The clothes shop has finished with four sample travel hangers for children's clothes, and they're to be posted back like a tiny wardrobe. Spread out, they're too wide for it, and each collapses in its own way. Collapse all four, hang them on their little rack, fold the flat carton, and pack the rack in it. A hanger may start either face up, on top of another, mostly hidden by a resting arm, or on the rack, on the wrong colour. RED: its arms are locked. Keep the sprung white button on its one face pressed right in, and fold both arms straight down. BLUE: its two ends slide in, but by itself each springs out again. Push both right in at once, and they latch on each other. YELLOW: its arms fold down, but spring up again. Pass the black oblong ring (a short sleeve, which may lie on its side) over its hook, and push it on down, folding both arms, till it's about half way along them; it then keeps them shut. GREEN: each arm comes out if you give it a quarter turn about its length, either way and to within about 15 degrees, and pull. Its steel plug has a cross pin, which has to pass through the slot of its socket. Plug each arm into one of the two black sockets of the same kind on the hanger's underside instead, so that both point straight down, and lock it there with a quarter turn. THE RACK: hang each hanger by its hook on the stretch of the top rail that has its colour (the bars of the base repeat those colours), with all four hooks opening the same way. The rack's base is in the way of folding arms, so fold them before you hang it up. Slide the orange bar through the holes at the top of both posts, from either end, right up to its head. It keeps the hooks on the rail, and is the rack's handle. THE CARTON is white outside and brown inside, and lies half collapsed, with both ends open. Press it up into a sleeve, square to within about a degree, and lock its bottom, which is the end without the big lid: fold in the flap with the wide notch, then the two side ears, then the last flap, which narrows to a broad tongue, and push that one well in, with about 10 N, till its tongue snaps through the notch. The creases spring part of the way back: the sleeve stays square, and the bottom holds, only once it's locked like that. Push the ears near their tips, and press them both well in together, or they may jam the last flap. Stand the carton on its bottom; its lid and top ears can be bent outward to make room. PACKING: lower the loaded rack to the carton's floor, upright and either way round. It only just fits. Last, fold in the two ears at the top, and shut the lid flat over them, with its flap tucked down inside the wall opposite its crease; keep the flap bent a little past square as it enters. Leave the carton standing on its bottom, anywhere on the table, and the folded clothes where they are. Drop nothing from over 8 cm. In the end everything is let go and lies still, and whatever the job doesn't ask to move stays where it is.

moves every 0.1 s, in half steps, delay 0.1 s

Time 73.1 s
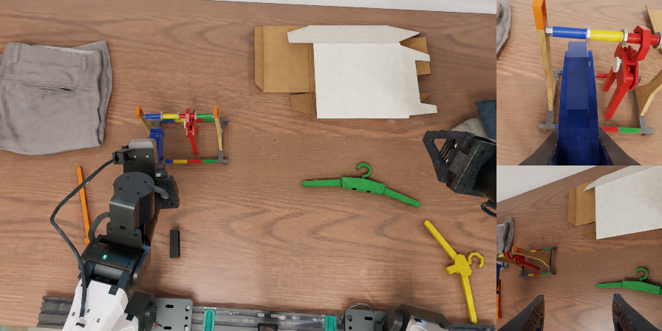C573 R561637303465565567588547501043 L452692312502557582600493502020

R494504506500490498500 L487528491495502512490
R496506506498494500500 L487526491495500508490
R498506506 L487526491495500508490
R498504506 L489520493494498506490
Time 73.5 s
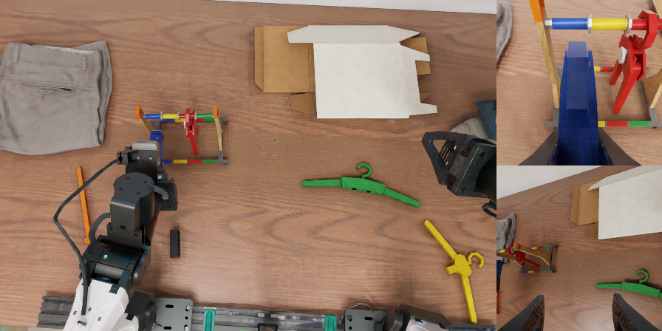C573 R560637303463564567589546505043 L451694312501558581600498500020

R498504506 L494512494
L496506496
L498506498
hold
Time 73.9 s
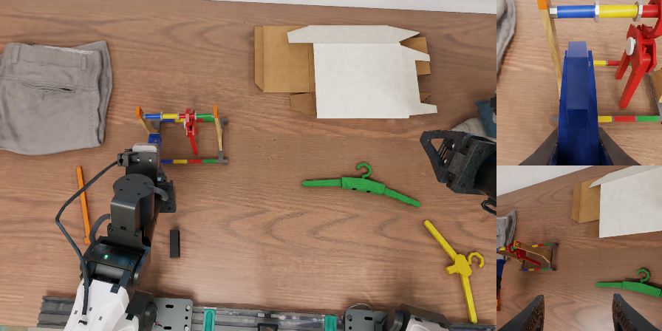C573 R560638303462565566588546505043 L450696311499559581600500501020

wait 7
L499502520
L499504542
L498504556
L504492556
